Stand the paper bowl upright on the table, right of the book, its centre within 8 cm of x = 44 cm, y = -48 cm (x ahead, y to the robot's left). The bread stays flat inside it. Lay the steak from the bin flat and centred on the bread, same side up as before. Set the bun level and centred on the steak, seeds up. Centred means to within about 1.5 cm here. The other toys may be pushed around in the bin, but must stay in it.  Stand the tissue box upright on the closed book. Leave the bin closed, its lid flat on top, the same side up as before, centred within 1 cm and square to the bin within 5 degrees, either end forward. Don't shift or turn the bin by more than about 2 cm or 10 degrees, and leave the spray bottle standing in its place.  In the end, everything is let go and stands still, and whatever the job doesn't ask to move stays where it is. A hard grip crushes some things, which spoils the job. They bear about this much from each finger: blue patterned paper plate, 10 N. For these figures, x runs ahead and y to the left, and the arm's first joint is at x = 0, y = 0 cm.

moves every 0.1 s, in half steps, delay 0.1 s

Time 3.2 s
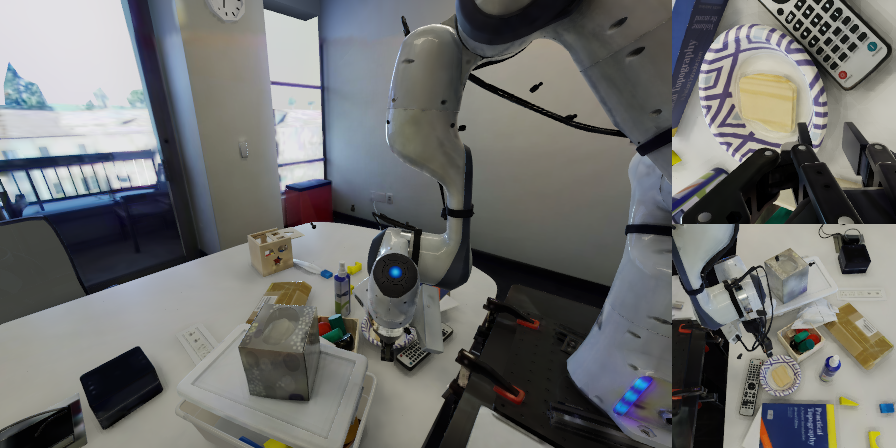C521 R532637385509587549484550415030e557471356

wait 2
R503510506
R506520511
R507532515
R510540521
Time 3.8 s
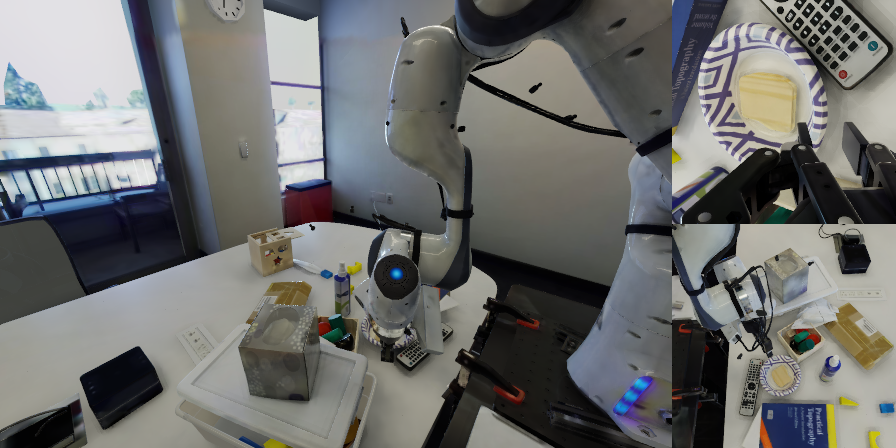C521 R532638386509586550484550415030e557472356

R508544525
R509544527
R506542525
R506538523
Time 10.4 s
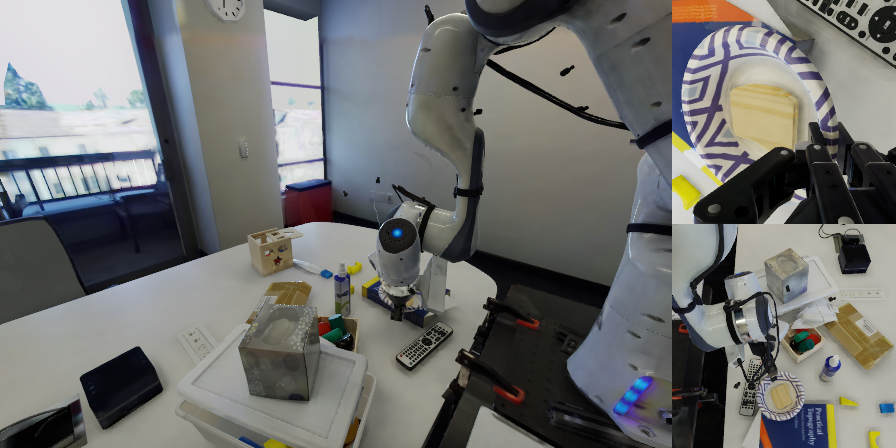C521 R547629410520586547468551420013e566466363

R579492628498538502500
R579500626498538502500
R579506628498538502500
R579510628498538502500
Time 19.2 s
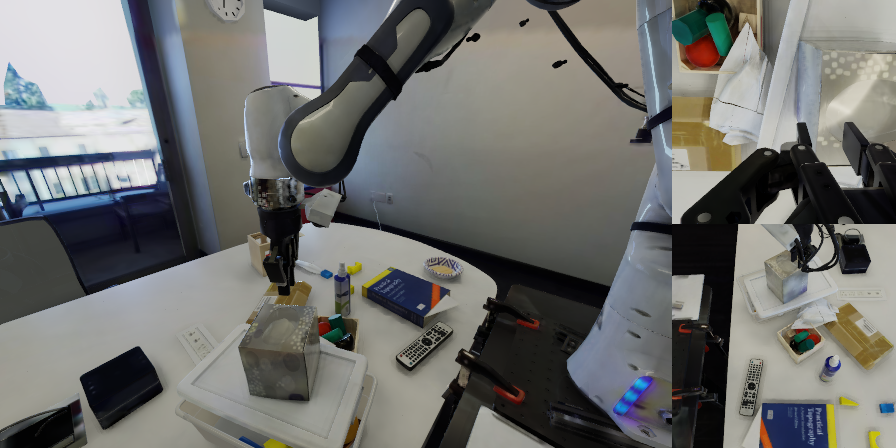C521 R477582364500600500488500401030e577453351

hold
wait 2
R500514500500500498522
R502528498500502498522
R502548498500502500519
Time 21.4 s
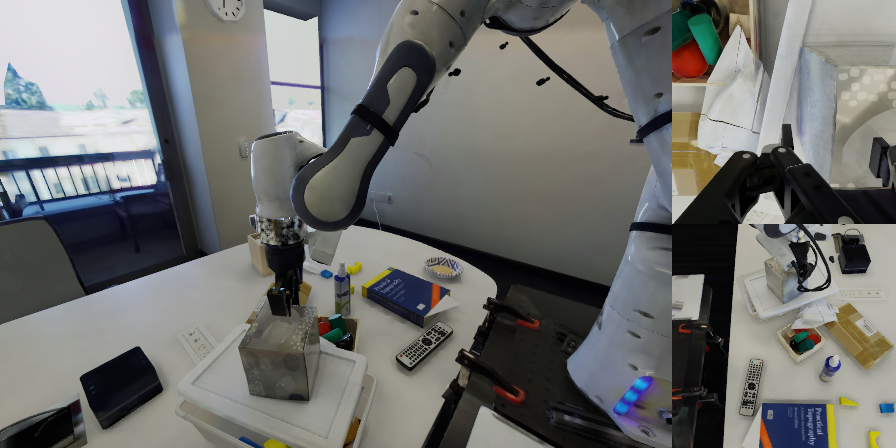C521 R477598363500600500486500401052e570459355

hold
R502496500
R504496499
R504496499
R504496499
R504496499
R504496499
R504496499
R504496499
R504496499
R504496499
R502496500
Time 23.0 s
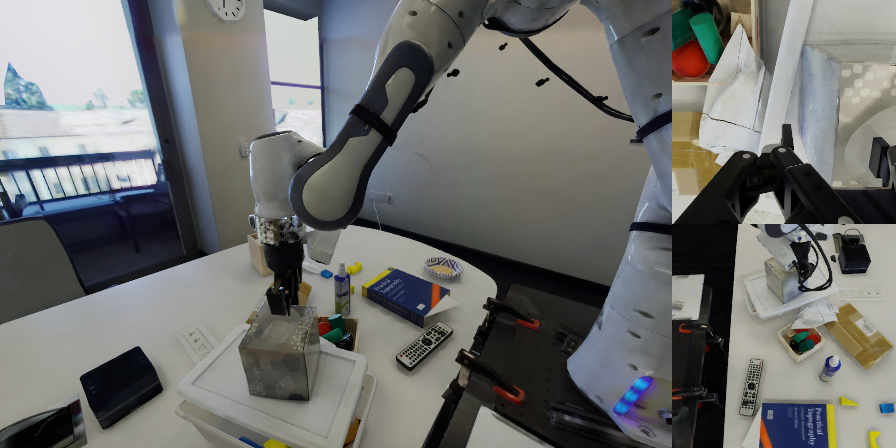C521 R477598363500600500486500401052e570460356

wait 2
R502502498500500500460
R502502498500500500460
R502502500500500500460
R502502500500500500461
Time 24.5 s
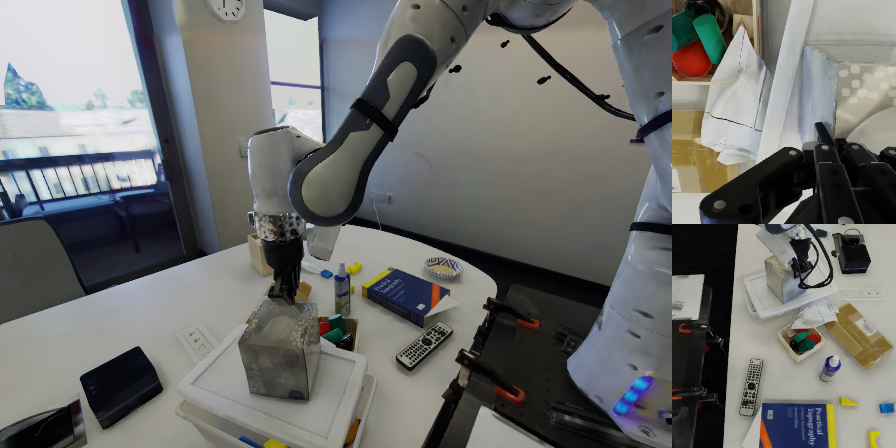C521 R477595364501600501486501401004e571458355

R525426524
R520452513
R515474504
R508488497
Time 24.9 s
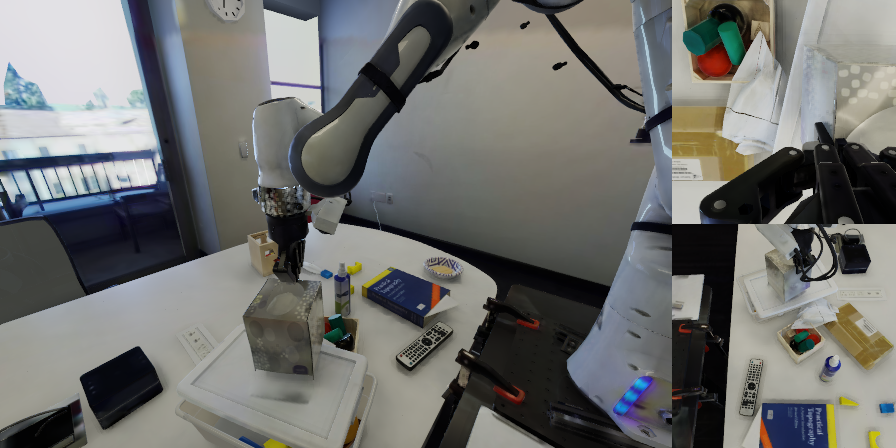C521 R480585368500600502485502401004e577454352

R503492495
R500492498
R498492500
R498494500
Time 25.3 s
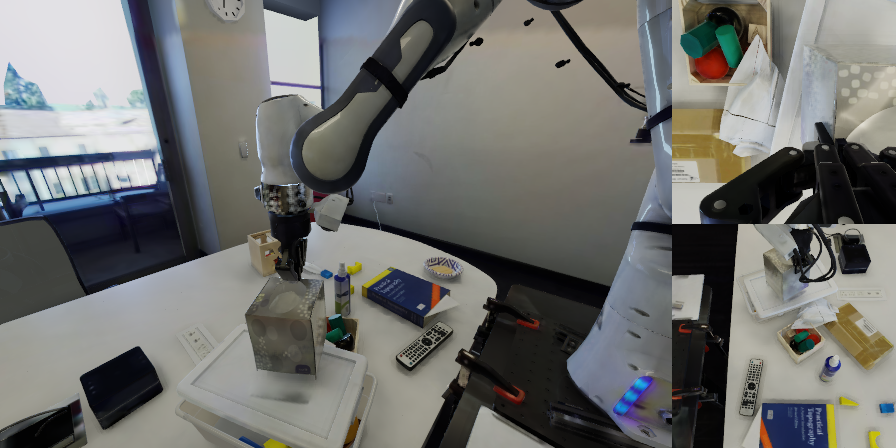C521 R480585367500600500486500401004e578453351

hold
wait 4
R512500512500502500496
R525500524500506500496
R556500553500510500496
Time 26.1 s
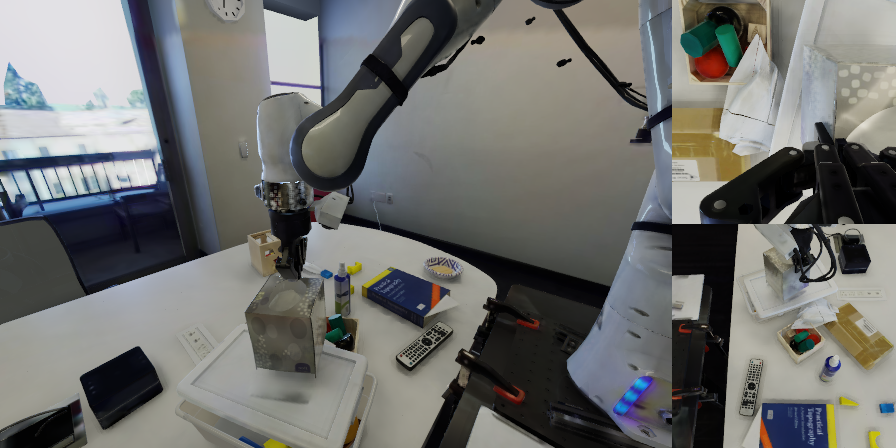C521 R481584367500600500485500401004e579452351

R579500578502516500496
R607498603504520501496
R622498619505524503496
R631498625505524505496
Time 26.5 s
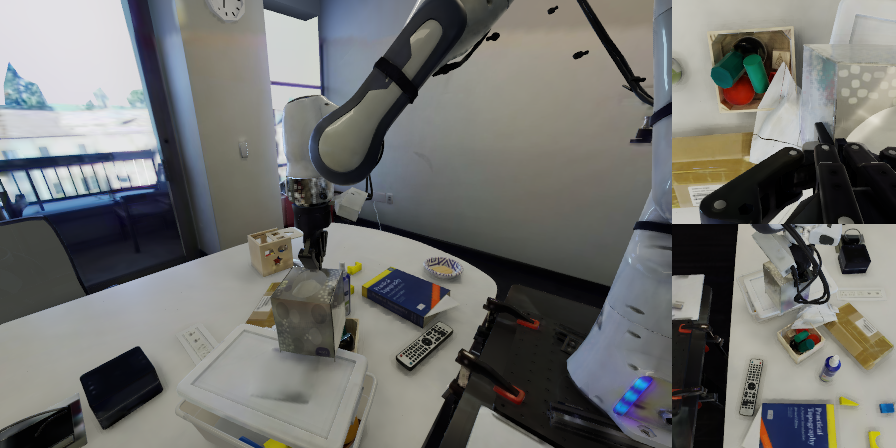C521 R493584379502600499477500403004e584450351

R636498627505524505496
R634500627507524505496
R630502626507524505496
R626506626507524505496
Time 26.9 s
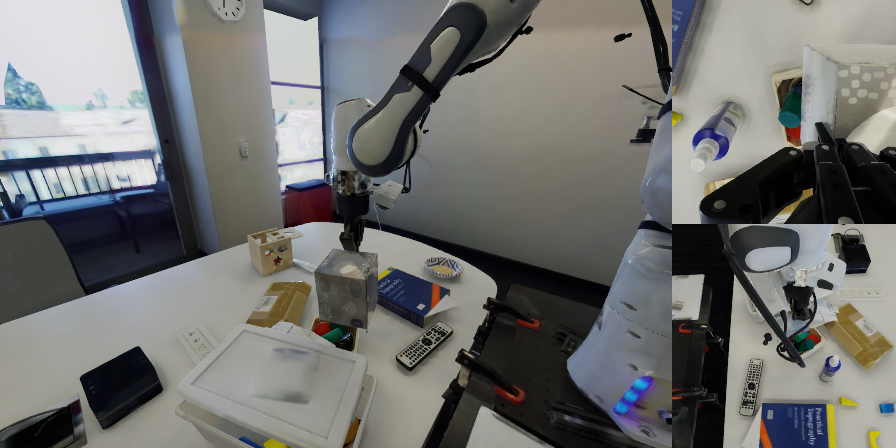C521 R514585399502600500464501407004e592447351

R622510629505524503496
R616516632505526503496
R613522635505526503496
R608530640505528503496
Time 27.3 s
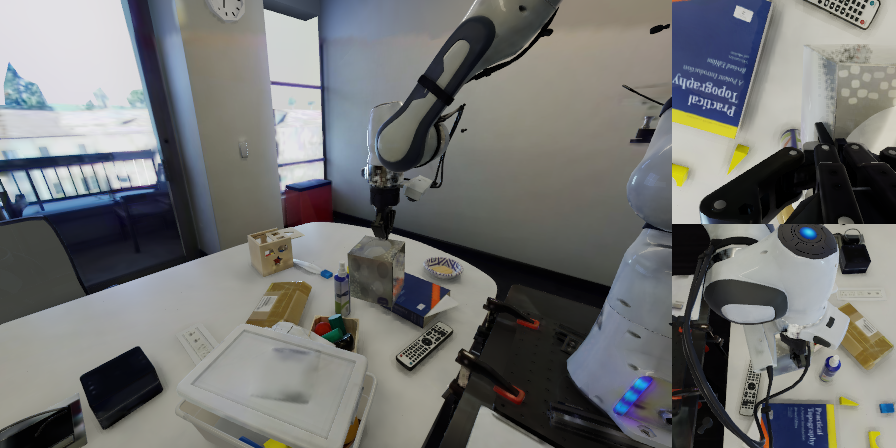C521 R535585418503600501452502412004e598446353

R602540643505528503496
R597550650505526503496
R593556658505524503496
R586572656504522501496
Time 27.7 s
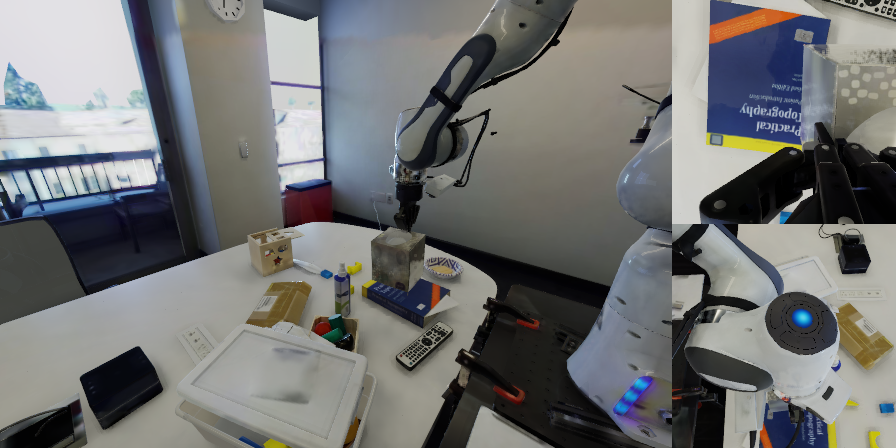C521 R554588437502600502438503421004e601448359

R579586651504522501496e484570617
R551608617504514499496e475576614
R525624583504508499496
R497620551
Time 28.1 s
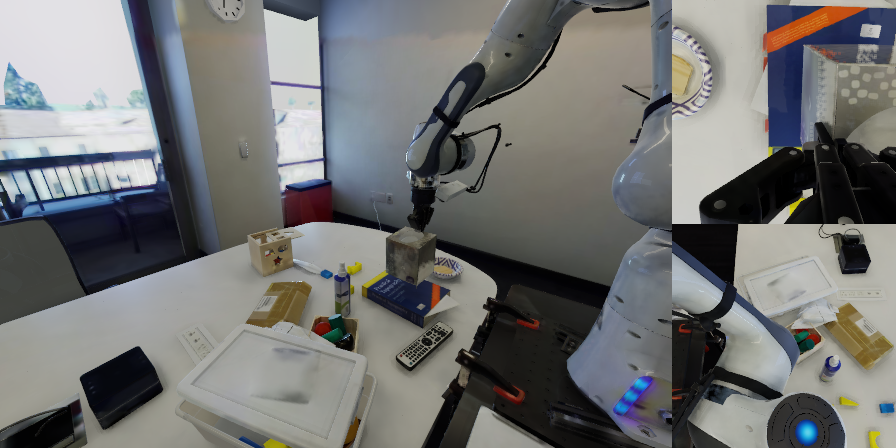C521 R569597454502600503430503429004e601454371

R484606535
R483584529
R487566529
R491546528
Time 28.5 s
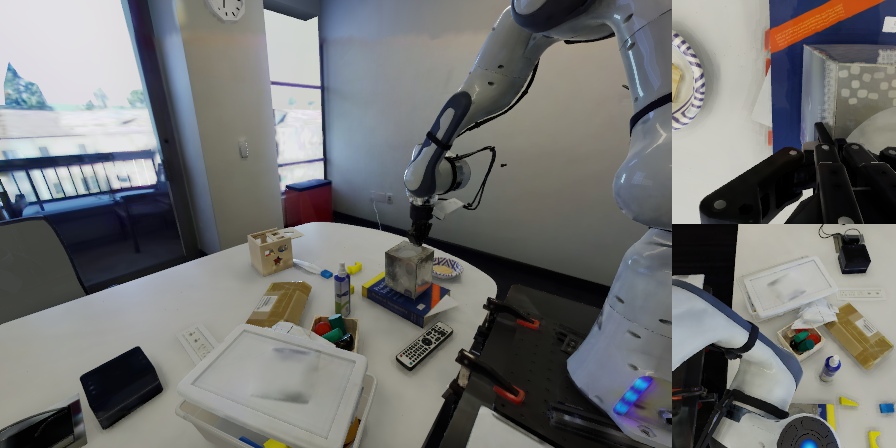C521 R569611456501600502429502429004e599461380

R495532527
R494522525
R494518523
R494518521
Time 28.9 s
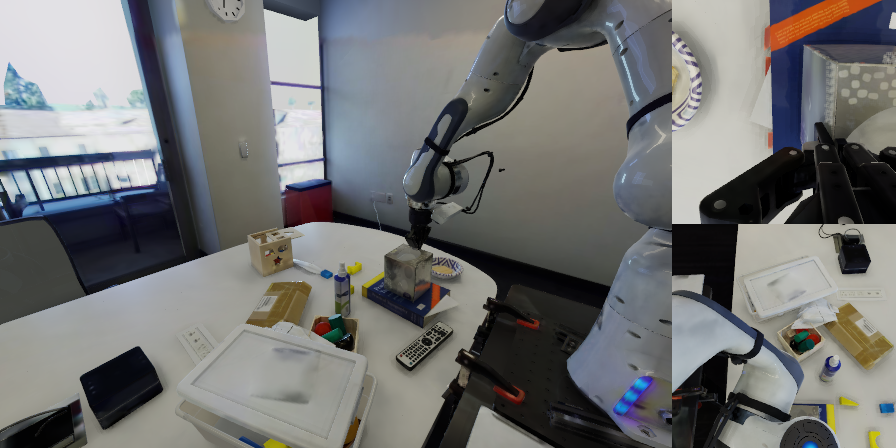C521 R568613457501600502429502429004e598463382

R495520519
R495518517
R498516513
R499510508
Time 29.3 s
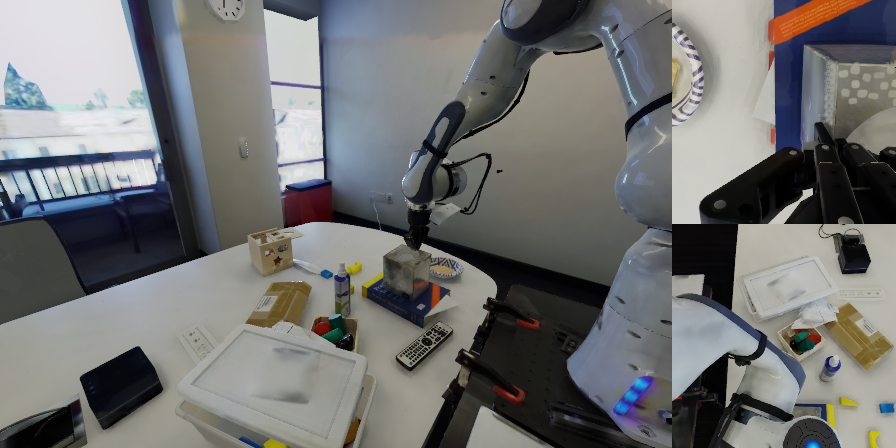C521 R568615458501600503430503429004e597465383

R501502504
hold
hold
hold
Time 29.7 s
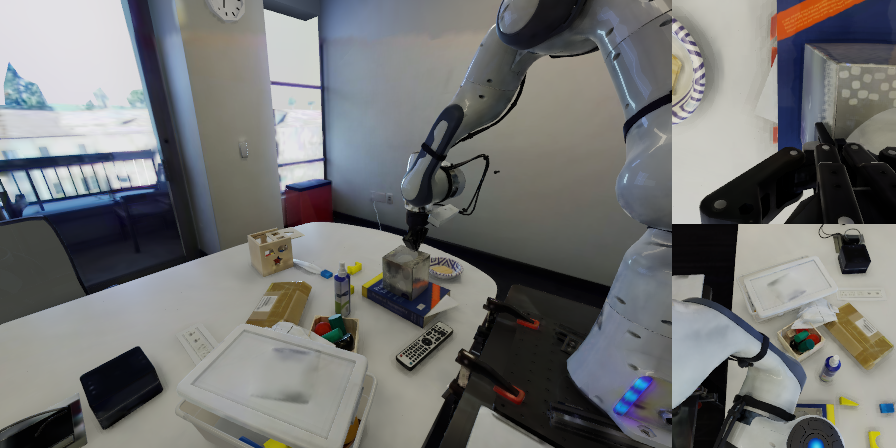C521 R567615459502600504430504429003e596466384

hold
hold
R502500498498500500539
R502500498498500500539
R502480498498500500537
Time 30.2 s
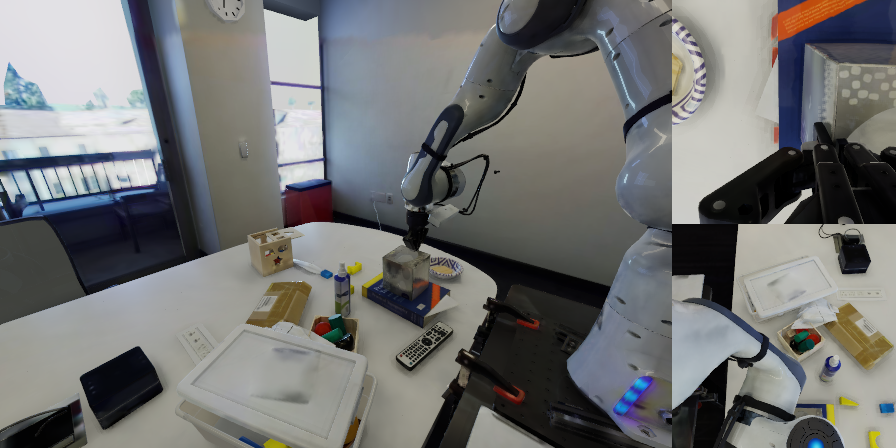C521 R568615459502600504430505429010e596466384

R502462498498500500528
R499418494498500500519
R498378486498500500510
R460370448496496501500
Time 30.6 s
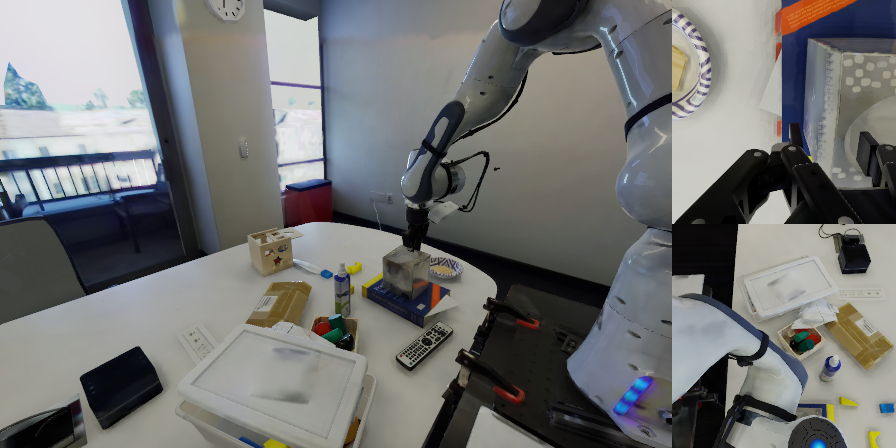C521 R567611461502600505429505429042e597464382

R423378406496492501500
R387420361494488501500
R365456333494488499500
R362482323494486499500
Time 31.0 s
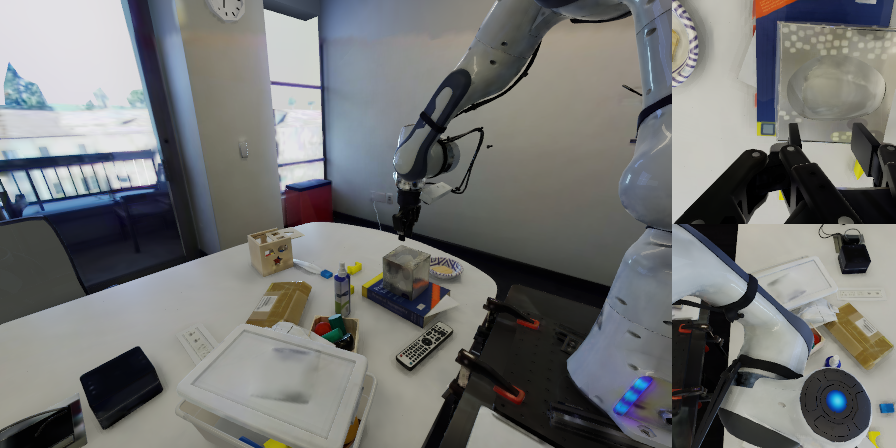C521 R554596453501600506432505426043e597455372

R364492327494486499500
R370494336496486499500
R373492343498486498500
R372492348498486498500
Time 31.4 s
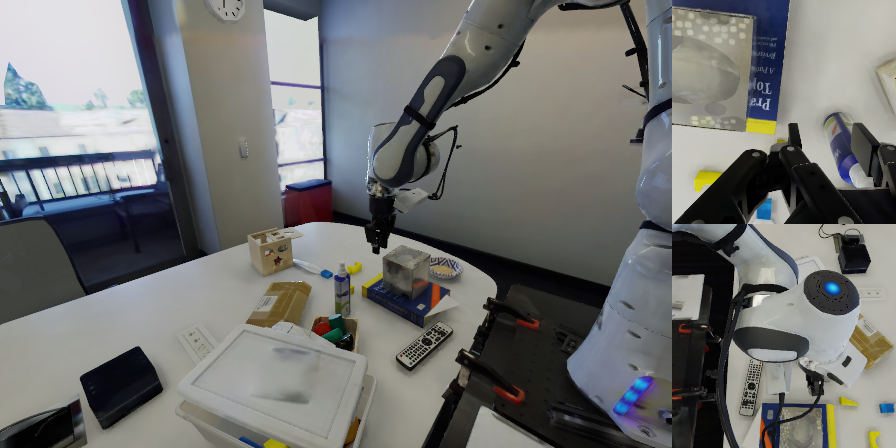C521 R530595429500600503438503421043e591453364

R372492350498488498500
R371492352498488498500
R369494356497488496500
R364496359497486496500
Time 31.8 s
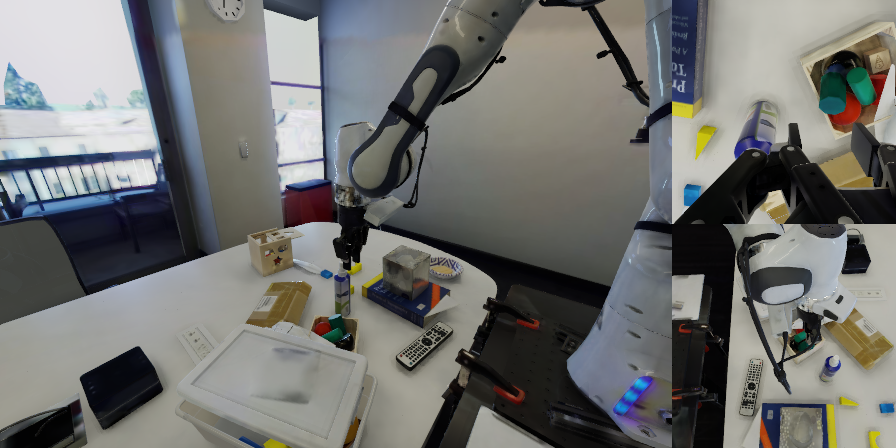C521 R508595406499600503444502417043e584453358

R359502364497486496500
R355506365495486495500
R353510365495486495500e416544482
R351512368495488495500e409552479
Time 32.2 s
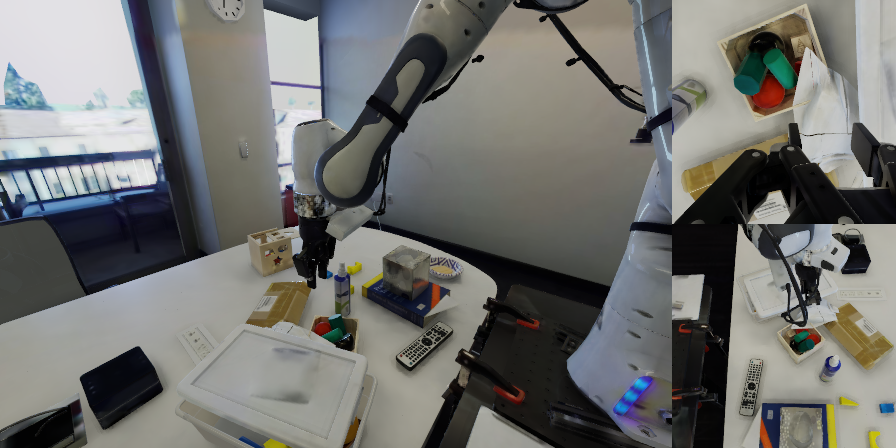C521 R487593384498600503450502413043e576455354

R349514366497488494500
R349520370497488494500
R352526374497488494500
R358536385497488494500
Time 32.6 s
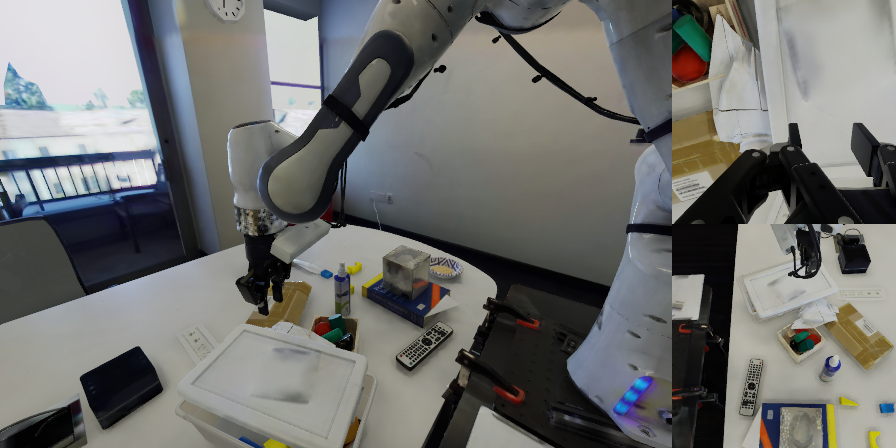C521 R464594362498600502456501410043e564462350

R363542392497488494500
R380546407497490494500
R395546419497492496500
R419538441497494496500
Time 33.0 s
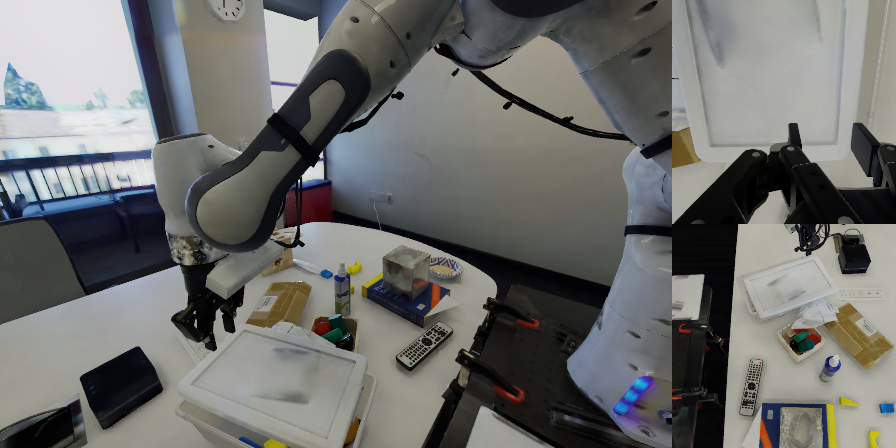C521 R446598346498600501462500407043e552473346

R438530456499494496500
R461518476499496494500
R478508490
R489502496
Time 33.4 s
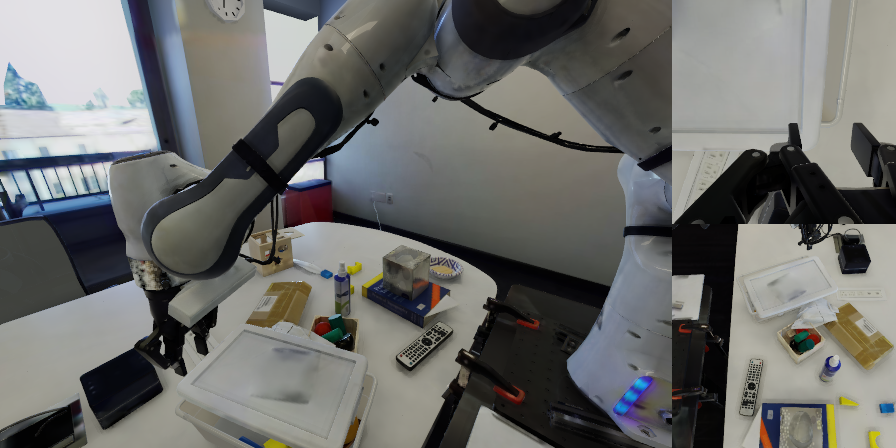C521 R437602339498600500464500407043e545482343

R495500497
R499498496
R503500493
R503500493
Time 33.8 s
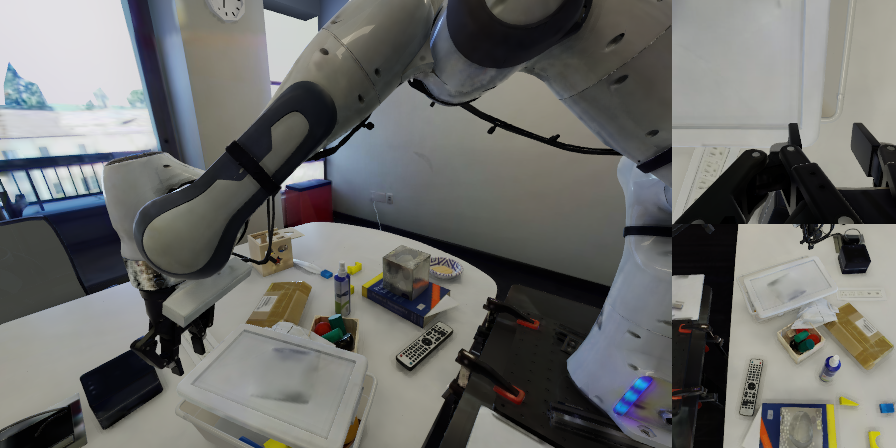C521 R436602339499600501464500407043e544484343

R501502494
R501502494
R499500496
hold
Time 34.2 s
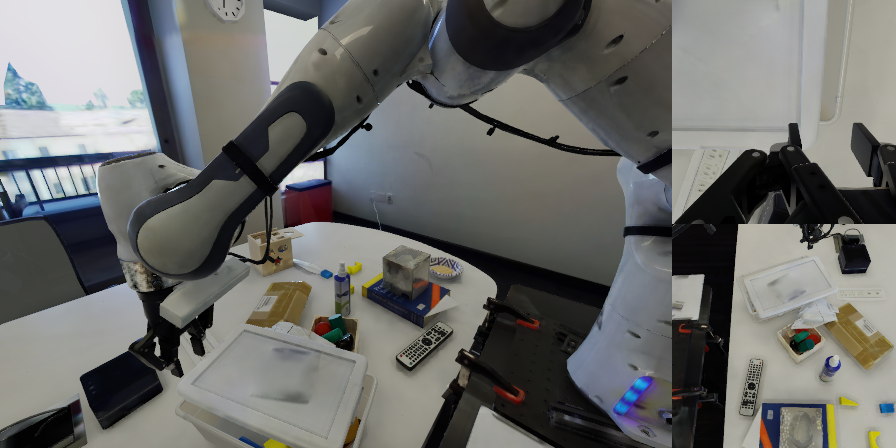C521 R436603339500600501464501407043e544484343

hold
hold
hold
hold
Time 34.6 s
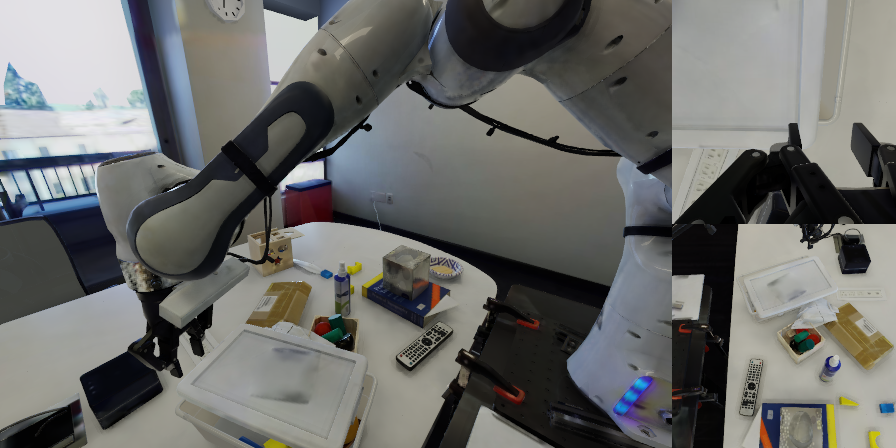C521 R436603339500600501465501406043e544485343

R504518499
R504536499
R506566501
R504590501
R497592505
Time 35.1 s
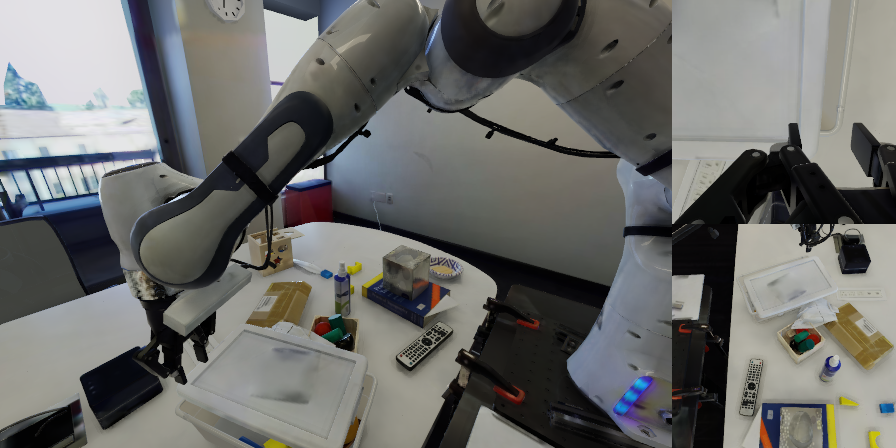C521 R438607338502600500465501406043e543487343

R491586508501502506500
R487566508503500506500
R485550509503500508500
R485528507505500507500
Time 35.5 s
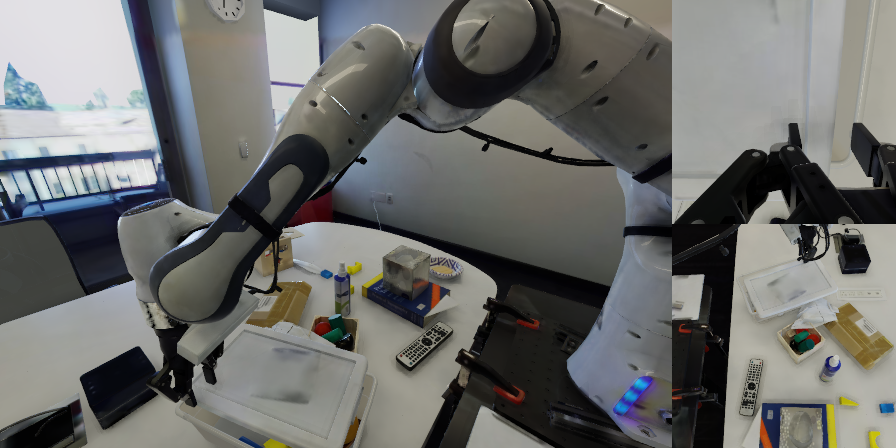C521 R439620338503600498465499406043e540493344

R485514507505500505500
R487504506505500505500
R487500506505500505500
R489502508505500505500
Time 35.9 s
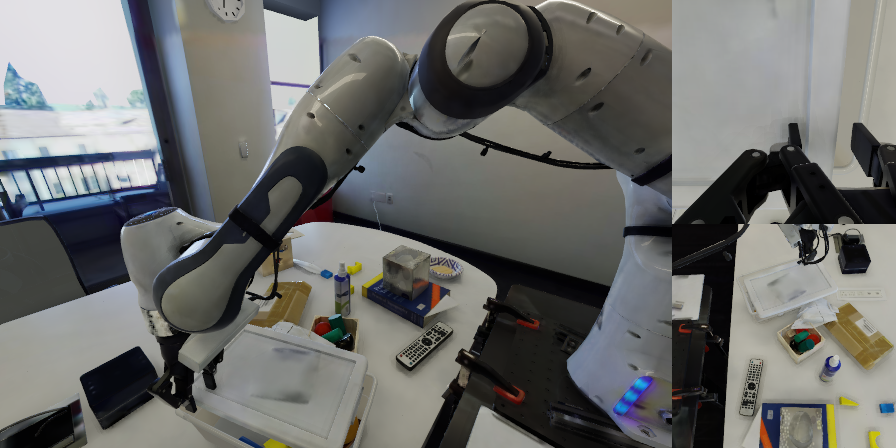C521 R438622338502600498465499406043e539495344

R491502508505500505500
R493502505
R496502503
hold
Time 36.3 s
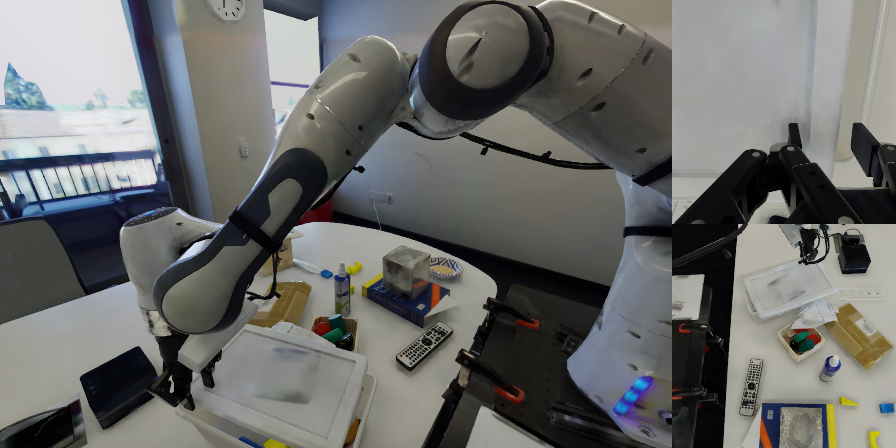C521 R437622338500600500466500406043e539495343

hold
hold
R504500501
R504500499
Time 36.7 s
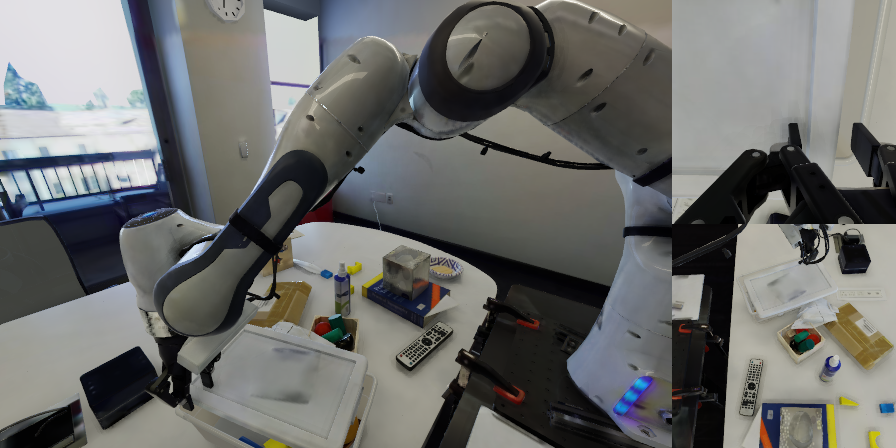C521 R437623339500600500465500406043e539496343

R504500499
R504500499
R504500499
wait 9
R502498500500500498460
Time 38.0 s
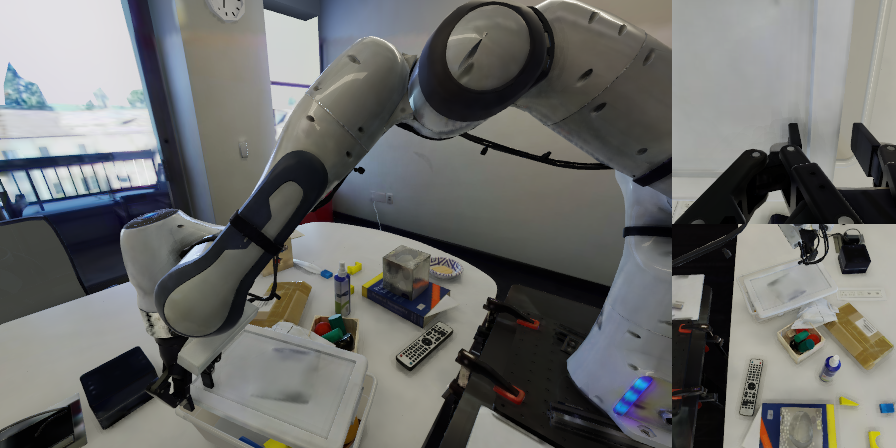C521 R437623339500600500465500406043e539495343

R502498500500500498460
R504500499500500498460
R504500499500500498470
R504502499500500498479
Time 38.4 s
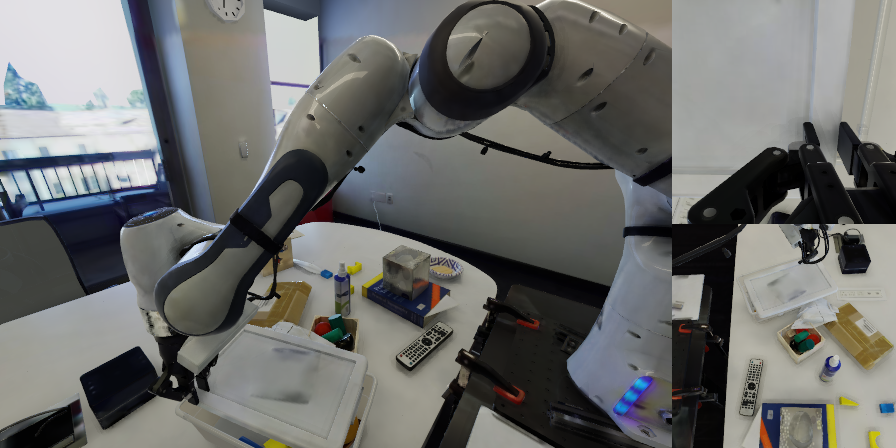C521 R437622339499600500465500406020e539495343

R504502497500500498481
R504484497500500498481
R504466497500500498481
R504452499
R504440499
R504446499
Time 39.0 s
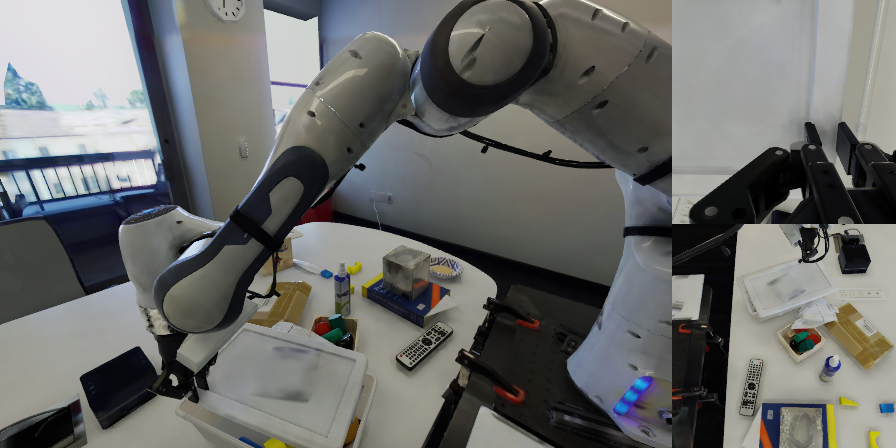C521 R437620339500600501465500406019e539494343

R504460499
R506474499
R504484497
R504486497
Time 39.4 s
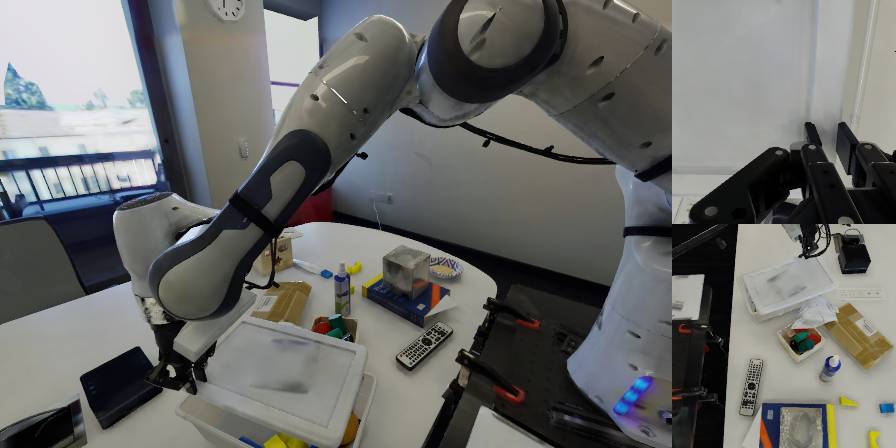C521 R437616339500600501465501406019e541491343

R502486498
R500484498
R500488498
R500492498
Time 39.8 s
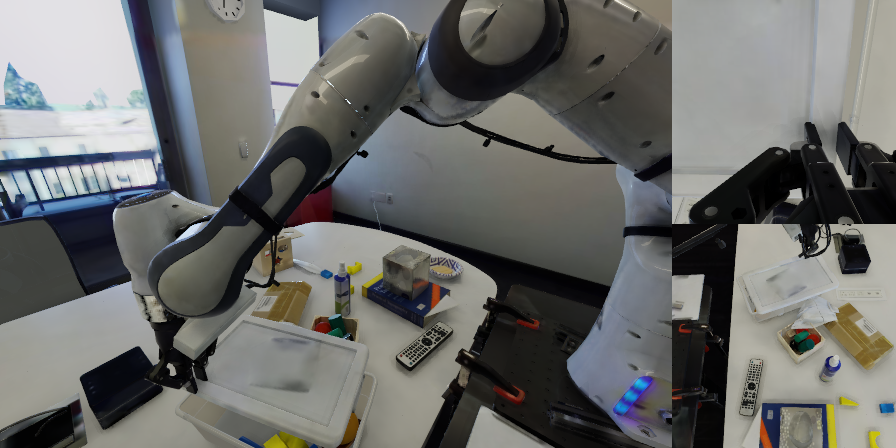C521 R437615339500600501465501406019e541491343

hold
hold
R502504498
hold
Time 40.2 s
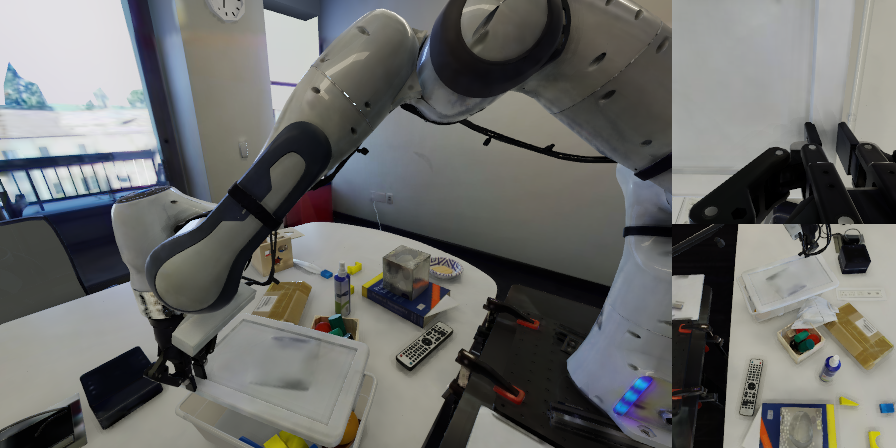C521 R437614339500600500465501406019e541490343

hold
hold
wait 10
R500500498500492502490
R503500493500486502490
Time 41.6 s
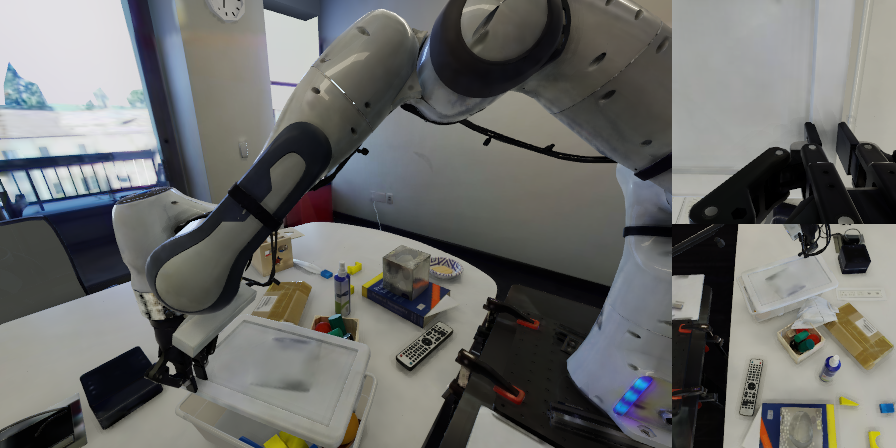C521 R437615339501600500465500406019e541490343

R512500486500470500490
R521500478500456500490
R528498473500442502490
R532496474502432502490
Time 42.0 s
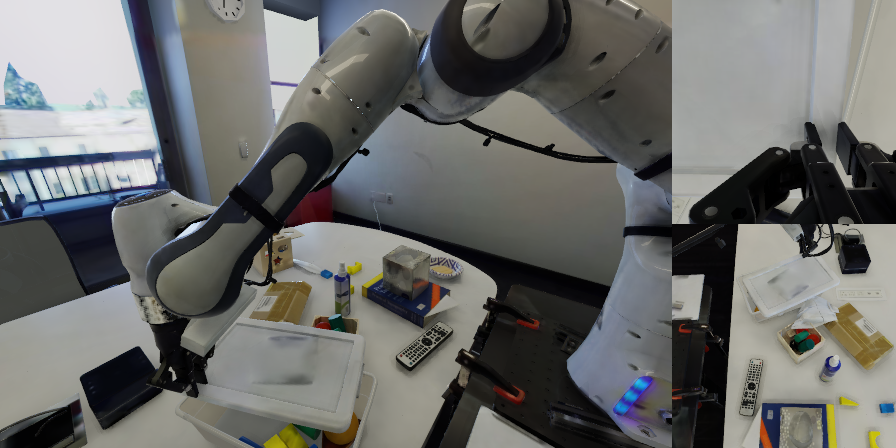C521 R439615336501600499479499402019e541490343

R536494475502428502490
R538492475502426502490
R538492475503424504490
R538492475505424503490
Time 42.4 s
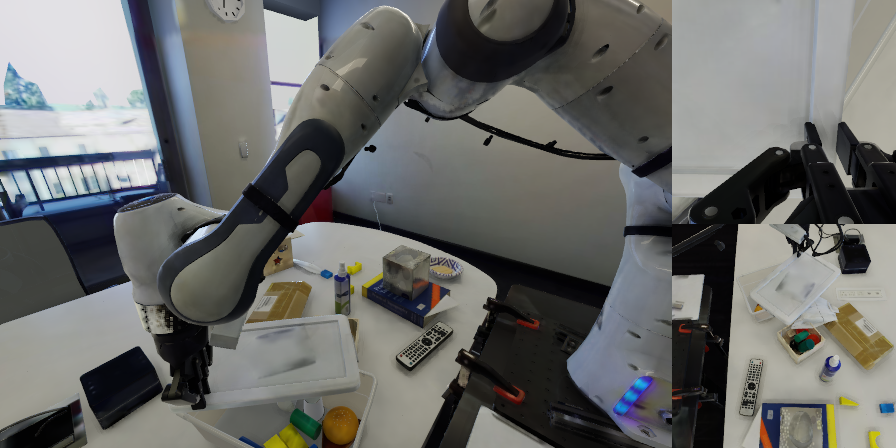C521 R443616331502600498514498401019e543487345

R538492475505424503490
R536492475505424503490
R536490475503424504490
R534490476503424506490
